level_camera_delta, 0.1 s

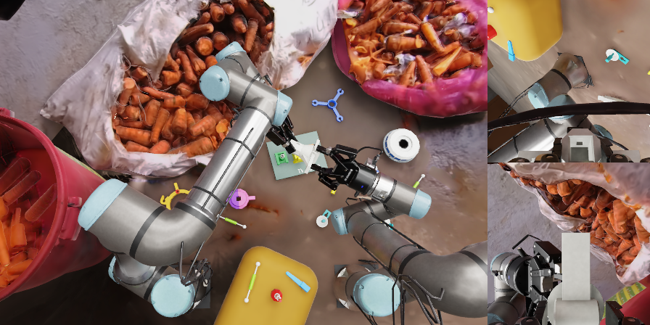R 204 940 245, -90 3 44, -26 77 -58, 57. L 140 939 279, 58 42 -70, 36 63 69, 35. Camera 1265, 0 97 24, 100 0 0

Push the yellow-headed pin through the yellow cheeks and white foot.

R538506481500499494501 L500500500500500500465
